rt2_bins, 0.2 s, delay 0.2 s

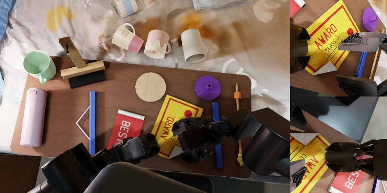R 227 -79 121, -20 45 -87, 90 43 1, 59. L 224 0 87, 33 -61 -72, -88 -47 0, 0. Camera 164 24 925, 26 3 -97, 10 -99 0

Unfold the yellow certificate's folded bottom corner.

0 121 126 113 129 127 129 77 128 128 128 128 128 128 255
